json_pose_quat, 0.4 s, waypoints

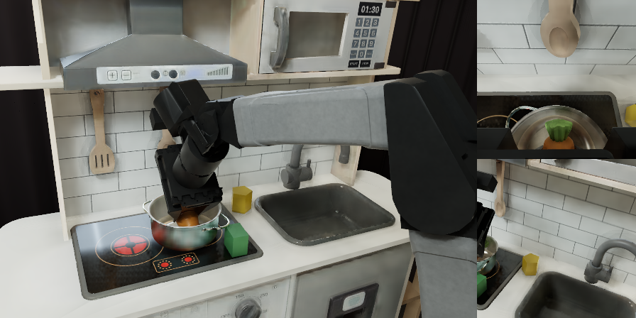R 454 152 39, 69 -1 -72, 0 -100 1, 33. Camera -114 342 402, 82 -41 -39, -43 -90 6
{"arm": {"position": [0.454, 0.152, 0.039], "rotation": [0.006, 0.927, 0.003, 0.375], "gripper": 0.033}}

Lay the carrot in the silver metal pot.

{"arm": {"position": [0.455, 0.151, 0.029], "rotation": [0.002, 0.932, 0.001, 0.363], "gripper": 0.000}}
